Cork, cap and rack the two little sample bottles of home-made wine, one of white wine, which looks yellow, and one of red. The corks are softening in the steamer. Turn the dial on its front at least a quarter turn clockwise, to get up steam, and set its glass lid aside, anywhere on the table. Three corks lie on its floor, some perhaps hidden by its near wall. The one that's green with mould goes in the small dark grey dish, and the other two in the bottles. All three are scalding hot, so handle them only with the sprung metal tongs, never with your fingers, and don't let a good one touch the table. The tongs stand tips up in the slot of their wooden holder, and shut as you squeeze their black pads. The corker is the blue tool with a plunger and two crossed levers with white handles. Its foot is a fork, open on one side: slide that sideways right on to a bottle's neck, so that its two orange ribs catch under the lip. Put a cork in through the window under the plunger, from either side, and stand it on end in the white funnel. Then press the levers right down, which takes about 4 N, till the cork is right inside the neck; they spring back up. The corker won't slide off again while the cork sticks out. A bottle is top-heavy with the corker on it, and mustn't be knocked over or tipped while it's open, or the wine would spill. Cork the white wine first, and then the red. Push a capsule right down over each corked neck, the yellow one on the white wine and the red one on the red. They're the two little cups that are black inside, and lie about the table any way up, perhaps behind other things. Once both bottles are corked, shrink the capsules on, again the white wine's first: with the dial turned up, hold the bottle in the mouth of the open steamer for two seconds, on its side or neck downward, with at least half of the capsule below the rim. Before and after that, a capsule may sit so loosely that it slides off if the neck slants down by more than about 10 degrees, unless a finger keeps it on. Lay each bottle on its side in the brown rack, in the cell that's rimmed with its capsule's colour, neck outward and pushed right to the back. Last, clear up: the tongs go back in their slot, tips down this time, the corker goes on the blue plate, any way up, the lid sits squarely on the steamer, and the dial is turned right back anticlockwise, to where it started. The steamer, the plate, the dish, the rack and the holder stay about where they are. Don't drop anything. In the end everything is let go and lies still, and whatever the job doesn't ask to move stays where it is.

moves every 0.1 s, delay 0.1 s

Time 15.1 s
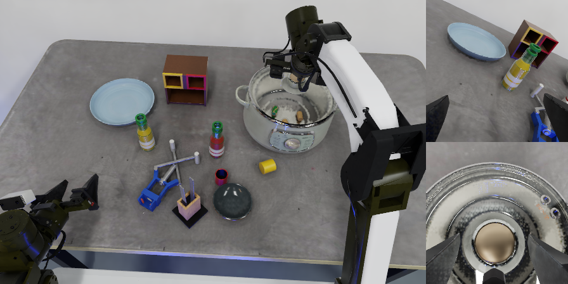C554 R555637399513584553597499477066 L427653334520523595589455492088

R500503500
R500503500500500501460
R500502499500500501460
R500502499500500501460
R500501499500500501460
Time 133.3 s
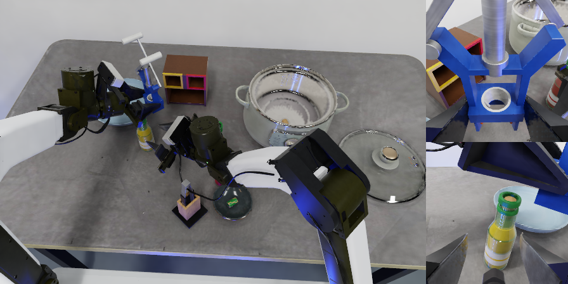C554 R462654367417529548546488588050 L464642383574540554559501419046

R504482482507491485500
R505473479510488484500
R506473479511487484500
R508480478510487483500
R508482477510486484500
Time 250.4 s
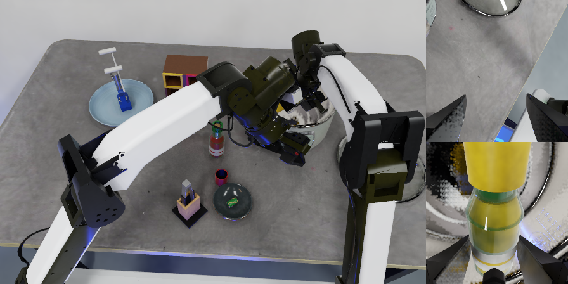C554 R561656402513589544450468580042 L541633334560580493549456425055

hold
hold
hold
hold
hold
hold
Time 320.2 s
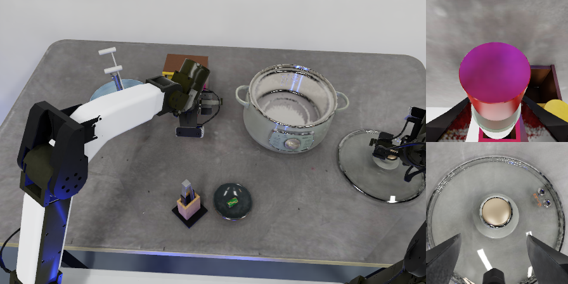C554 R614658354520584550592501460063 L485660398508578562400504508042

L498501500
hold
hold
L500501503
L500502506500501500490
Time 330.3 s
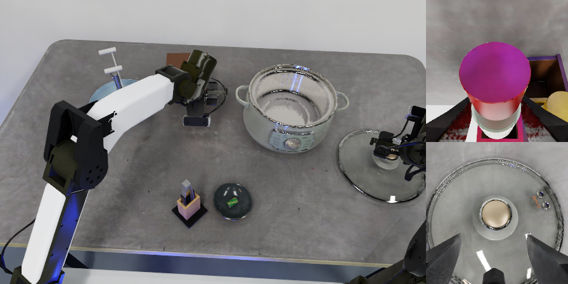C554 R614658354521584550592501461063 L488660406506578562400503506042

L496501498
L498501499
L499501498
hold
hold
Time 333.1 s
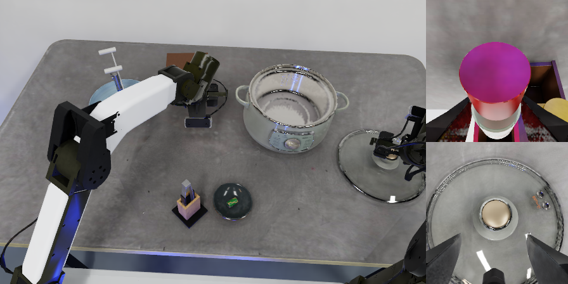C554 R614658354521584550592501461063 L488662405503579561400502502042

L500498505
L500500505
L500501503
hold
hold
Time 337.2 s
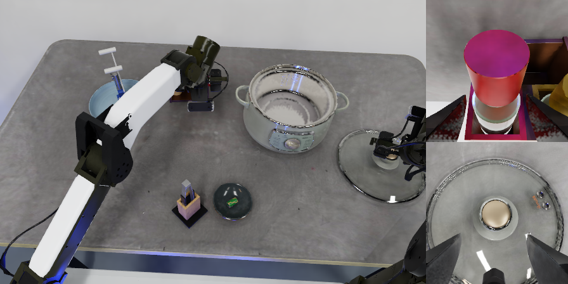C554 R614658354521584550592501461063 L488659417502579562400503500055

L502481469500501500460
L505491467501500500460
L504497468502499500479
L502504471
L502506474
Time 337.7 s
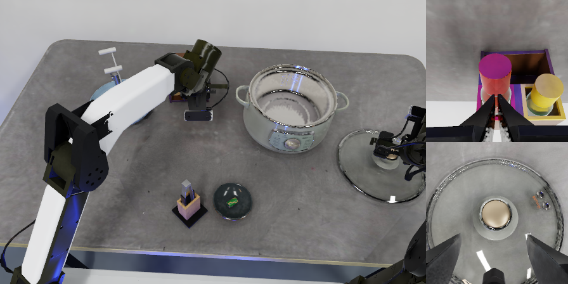C554 R614658354521584550592501461063 L488653401502580560400502501000

L502512485
L502516494
L501514505
L500508512
L499504516
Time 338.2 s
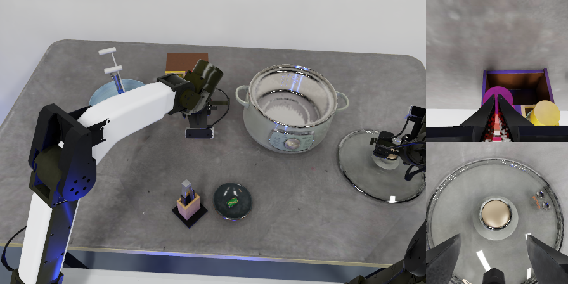C554 R614658354521584550592501461063 L488659395502579561400502500000

L500502516
L501500516
L500500516
L497500512
L497500511
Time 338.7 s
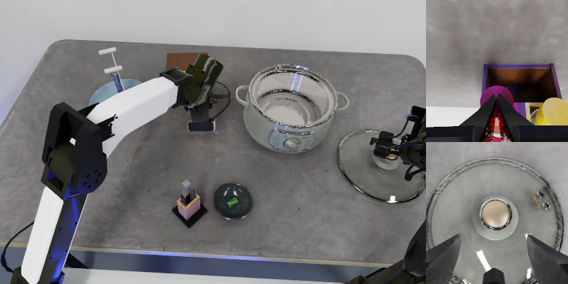C554 R614658354521584550592501461063 L489660402502579561400503500000

L500500511
L500501511
L499501507
L499501507
L500501509
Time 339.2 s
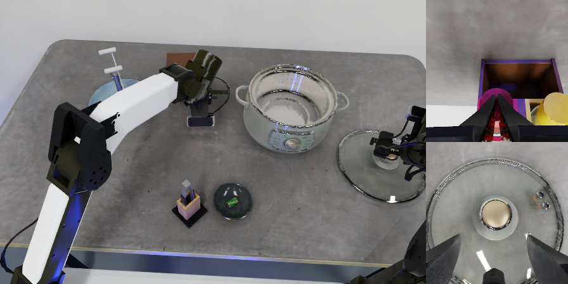C554 R614658354521584550592501461063 L489660405502579561400503499000

L499501511
L498501509
L499501506
L500501504
L500501503
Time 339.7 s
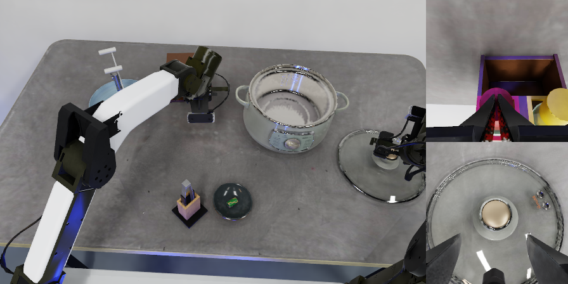C554 R614658354521584550592501461063 L489660407502579561400503499000

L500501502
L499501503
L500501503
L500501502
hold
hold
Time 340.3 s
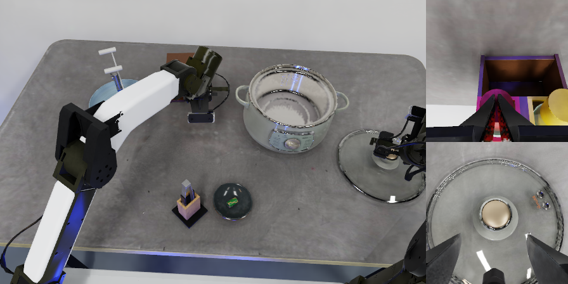C554 R614658354521584550592501461063 L489660408502579561400503500000

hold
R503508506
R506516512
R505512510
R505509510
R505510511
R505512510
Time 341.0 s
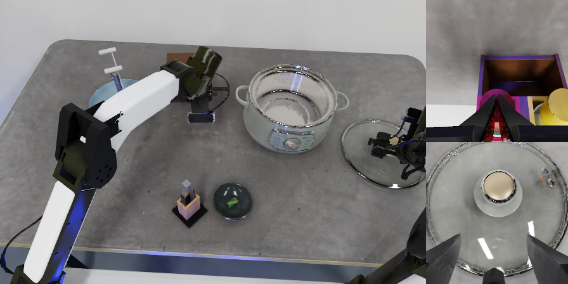C554 R616664358520584550592501461063 L489660408502579561400503500000

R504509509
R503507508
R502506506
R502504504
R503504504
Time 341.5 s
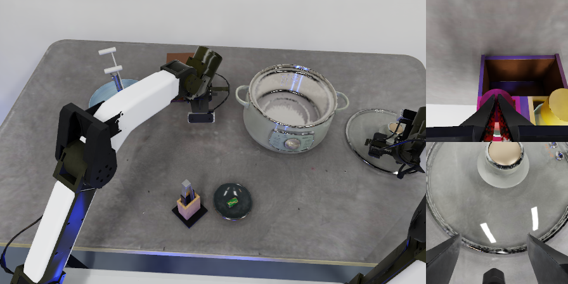C554 R618668361520584550592501461063 L489660408502579562400503500000

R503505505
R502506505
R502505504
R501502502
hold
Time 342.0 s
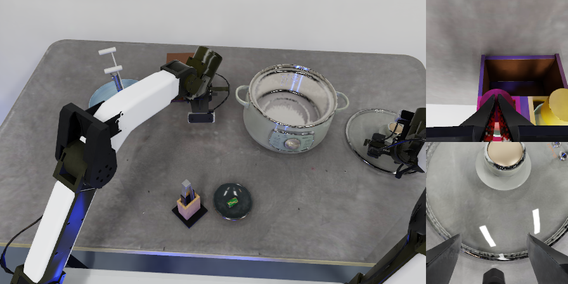C554 R618671363520584550592501461063 L489660408502579562400503500000

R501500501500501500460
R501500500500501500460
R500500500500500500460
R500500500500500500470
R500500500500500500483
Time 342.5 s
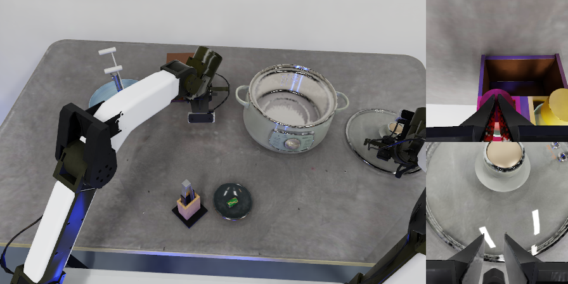C554 R619671363521584550592501461009 L489660408502579562400503500000

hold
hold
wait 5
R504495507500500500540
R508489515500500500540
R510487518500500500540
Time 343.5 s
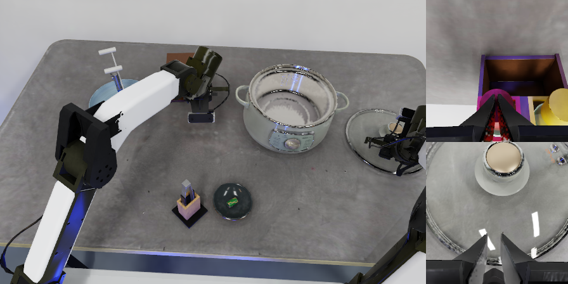C554 R620669365521584550592501461021 L489660408502579562400503500000

R509488517499500501535
R509489516498500501522
R509489516499500501509
R509489515
R510489516
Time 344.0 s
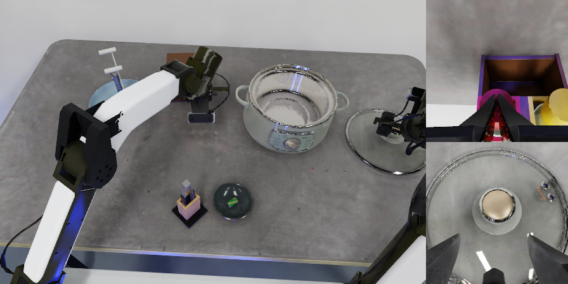C554 R625662375521583551592501461065 L489660408502579562400503500000

R506494508
R502500501
R500503498
R501502499
hold
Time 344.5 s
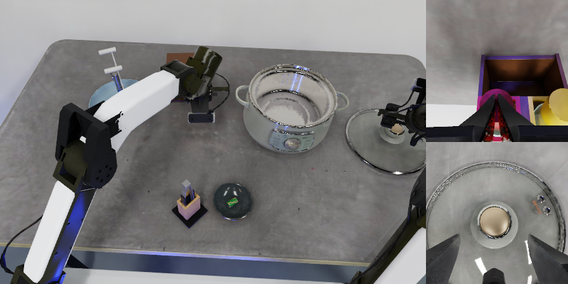C554 R627660378521584550592501460065 L489660408502579562400503500000

hold
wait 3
R501508506
R502514510
R502515511
R502511511
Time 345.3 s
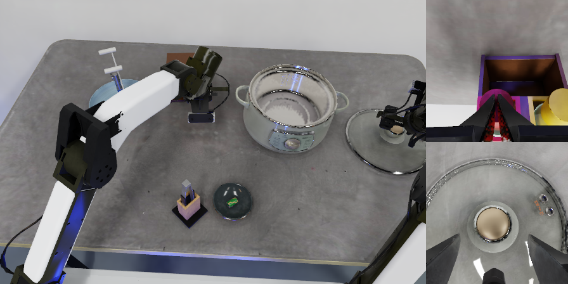C554 R628664379520585549592501460065 L489660408502579562400503500000

R502508510
R502507508500500499500
R501505506
R501505505
R501506505
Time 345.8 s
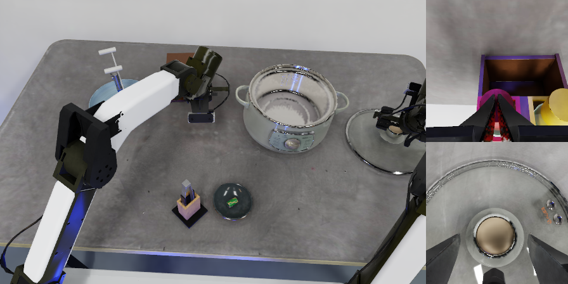C554 R629668382520585549592501461065 L489660408502579562400503500000

R501506506
R501505505
R500502504
R500500502
R500499502501501500460
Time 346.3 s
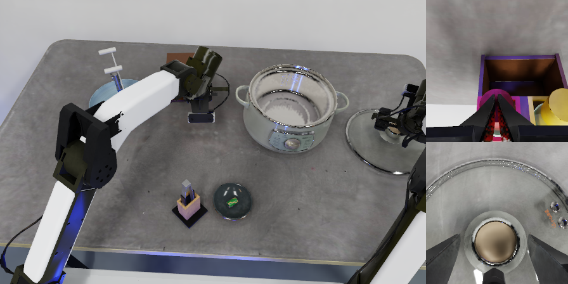C554 R630671384520585549592501461065 L489660408502579562400503500000

R500499502501501500460
R500499501500500500460
R500499501500500500460
R500499501500500500460
R500500501500500500460
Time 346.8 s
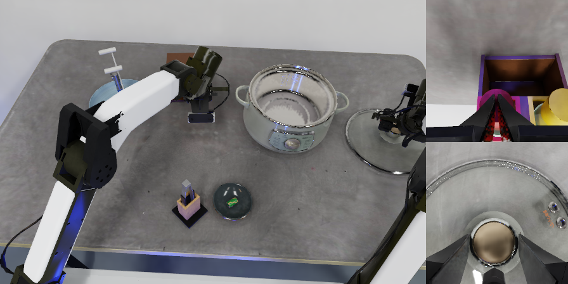C554 R630671384521585549592500461046 L489660408502579562400503500000

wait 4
R500485500 L500495487
R500470500 L500491474
R503452495502500499490 L498479464499502498500
R507437493505501497490 L498471460499503496500
R508428493506501497490 L492469459498503497500
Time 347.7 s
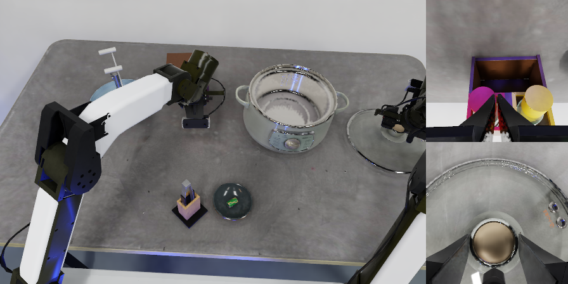C554 R629664381518588545592501460046 L484655400499578563400500498000

R505429493505501497490 L490469459498503498500
R492442496503500499490 L496484472497503498500
R483453499 L504497486497503498500
R479459502 L507506492496503499500
R474464507503500500490 L507506493496503498500
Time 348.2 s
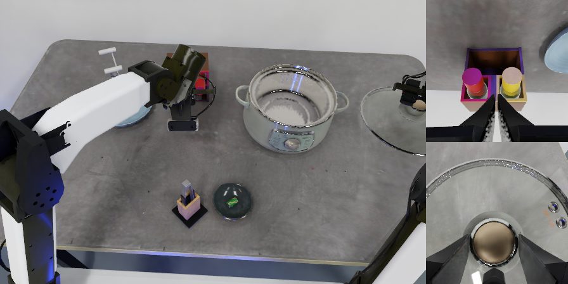C554 R626640379520587546591501460046 L479643390500576564400501498000

R472468510504501499490 L507505493496503498500
R469472511504501499490 L508504493497503498500
R468478511503500499490 L506503494497502499500
R468480513503500499490 L504502496
R469483514504500499490 L502501499
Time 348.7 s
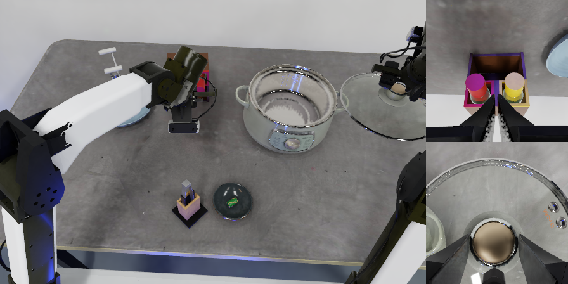C554 R608631384517587545592502462046 L480645388501579562400501500000

R468487513504500499490 L502499501
R468487513504500499490
R468487513504500498490
R468488513504499498490
R468488512504499498490
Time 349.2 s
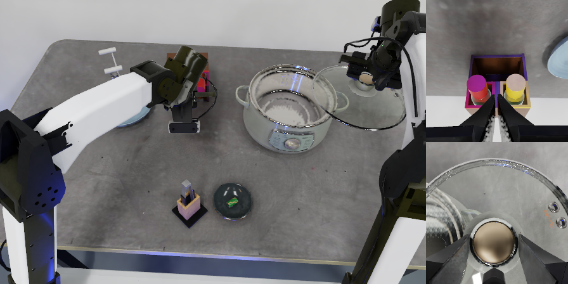C554 R592630390515588545593502464046 L480645388501579562400502500000

R469488512504499498490
R468489511505499498490
R468489510505498498490
R468488510505498498490
R468488510505498498490
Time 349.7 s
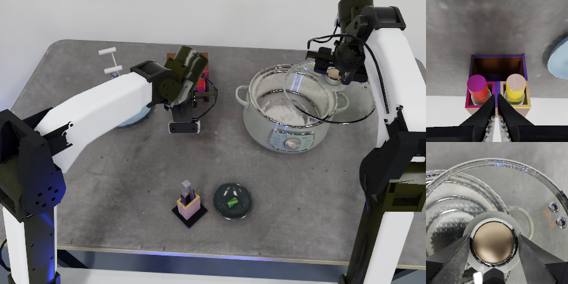C554 R574630394513588546595501470046 L480645388501579562400502500000

R468488508505498498490
R471488507505498498490
R483488506505499498490
R489491506505500498490
R492494505505500497490
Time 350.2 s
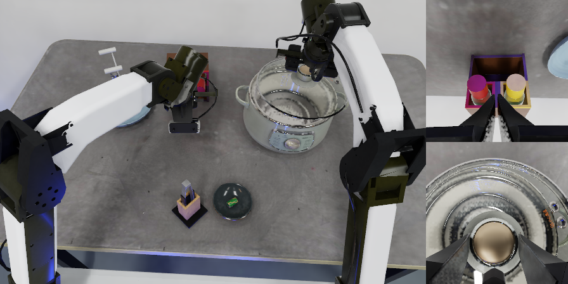C554 R559630397511587548597501476046 L480645388501579562400502500000

R490494506505500498490
R490494506506499499490
R495492506506500499490
R500493506506501499490
R503493506506502499490
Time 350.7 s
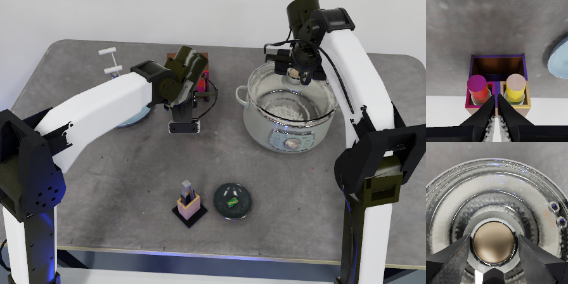C554 R553633397510587548598500479046 L480645388501579562400502500000

R504494505506502499490
R504493505506502499490
R504492505506502499490
R504490505506502499490
R504489504505501499490
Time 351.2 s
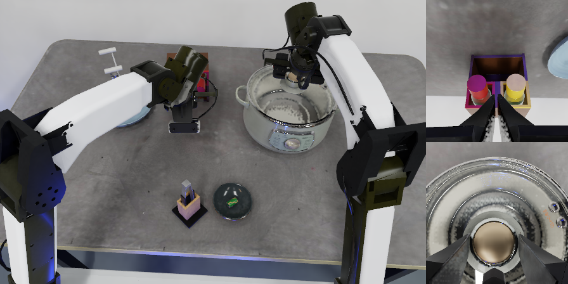C554 R553636397511587548598500479046 L480645388501579562400502500000

R504489504505501499490
R504489504504501499490
R504489503504501499490
R504489503504501499490
R504490504504501499490
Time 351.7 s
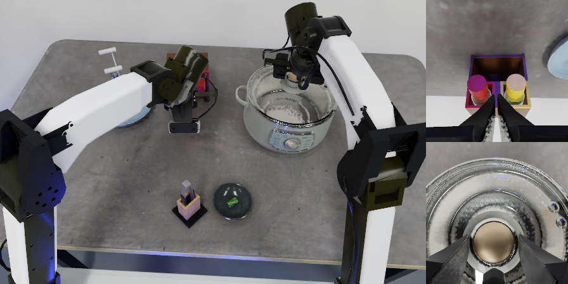C554 R553636397511587549598500478046 L480645388501579562400502500000

R503492503504501499490
R502494502
R501497501
hold
hold
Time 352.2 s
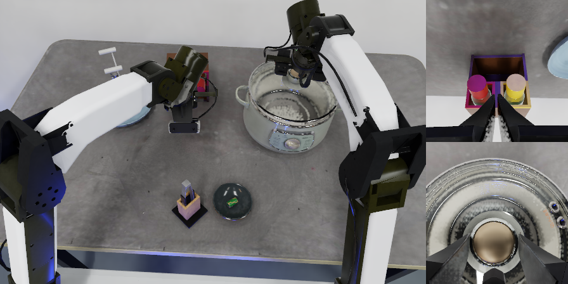C554 R554633398512585552597500478046 L480645388501579562400502500000

hold
R500504500
R500508500
R500506500
R500504501
R500504501
R500505500
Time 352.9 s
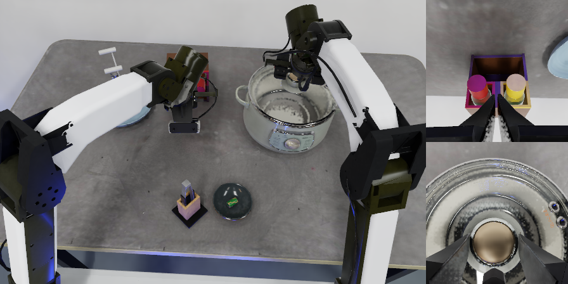C554 R554637398512585552597500478046 L480645388501579562400502500000

R500505500
R500505500
R500507500
R500506500
R500506500
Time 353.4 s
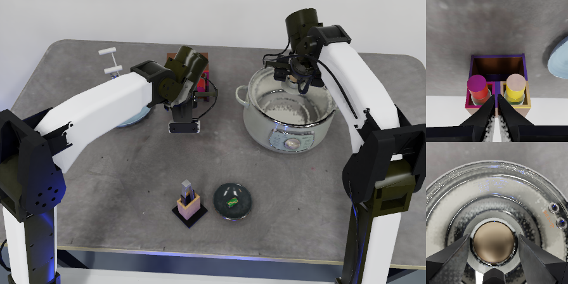C554 R554637398512584553597500477046 L480645388501579562400502500000

R500506499
R500505499
R499506499
R500506498
R500505498
R500505498
R499505498
R499504498
R500504498
R500504498
R499504498
R499504498
R500503499
R500503499
R499503498
R500503498
R500503499
R500503499
R500502499
R500502499
R500502499
R499502499
hold
R500502499499500500522
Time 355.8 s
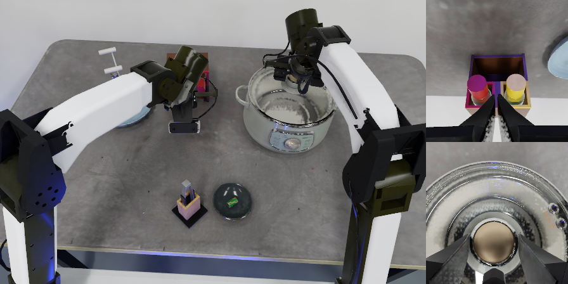C554 R555637399512583554597500477046 L480645388501579562400502500000

R500501499499500500522
R499501500499500500518
R499492504503500501500
R499492504503500501500
R499493503
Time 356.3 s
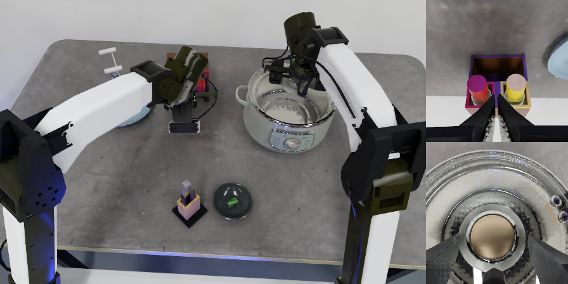C554 R554640398513585550597499477066 L480645388501579562400502500000

R500494502
R500495502
R500497501
hold
hold
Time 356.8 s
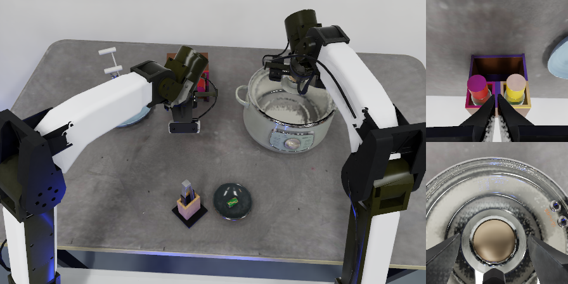C554 R554638398512584552597500477066 L480645388501579562400502500000

hold
R499485492
R497469485
R496464477502502504500
R496470473503505507500
R496490476504508511476
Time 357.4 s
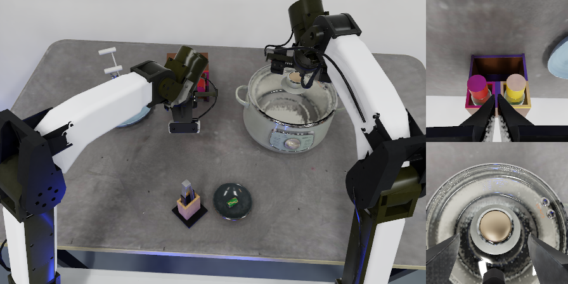C554 R553626391510583555597505475066 L480645388501579562400502500000

R495506479506510514476
R495511484507511517487
R495507487509511518500
R495505487510511518500
R496506487509511517500
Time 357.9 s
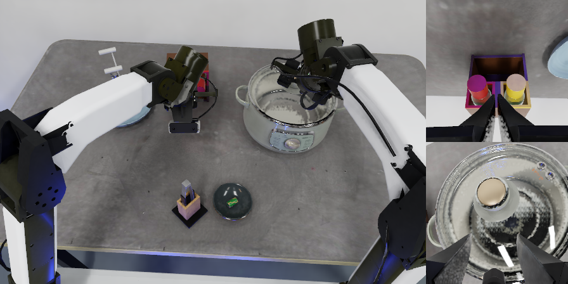C554 R551630381500578563587531462043 L480645388501579562400502500000

R496506487509511518500
R495506487509510518500
R495506487509510518500
R495506487509510518500
R496506487509510518500
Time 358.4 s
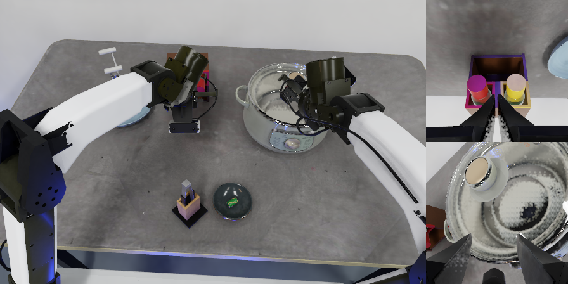C554 R549634374493568573570555455043 L480645388501579562400502500000

R496506488509510518500
R497507488510510518500
R498508488510510517500
R499508489510511517500
R500508489510511517500
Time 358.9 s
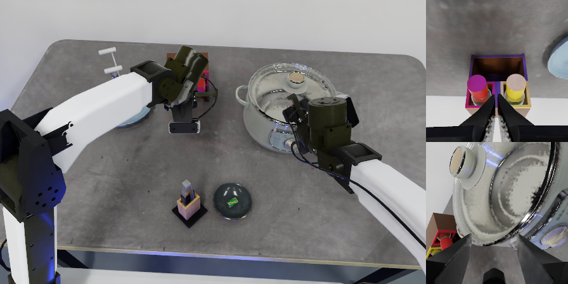C554 R548640366489554583545577456043 L480645388501579562400502500000

R502510489510512516500
R503510489511512516500
R504511489511513516500
R505512489511513517500
R505513488510512517500
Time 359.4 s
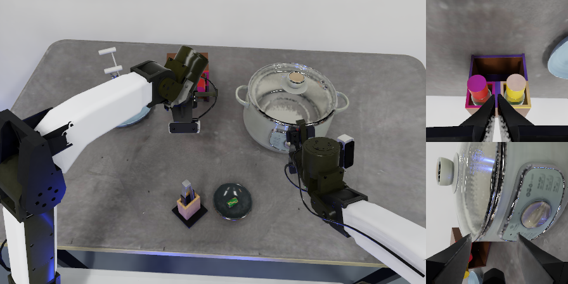C554 R548648360493538592517591463043 L480645388501579562400502500000

R506514488510512517500
R506512489510511516500
R506510490509510514500
R505506492508508512500
R503502495505505507500
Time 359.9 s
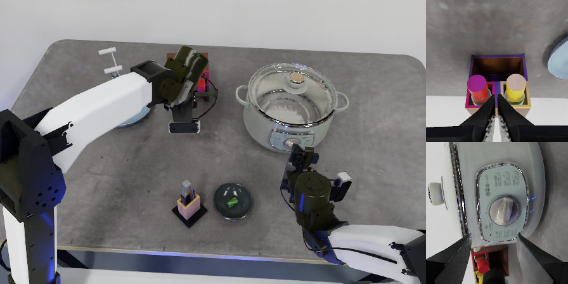C554 R549656354502525597490596475043 L480645388501579562400502500000

R503502496504503506500
R503506495503503505500
R503507494502503505500
R503504495503504505500
R503505495502504505500
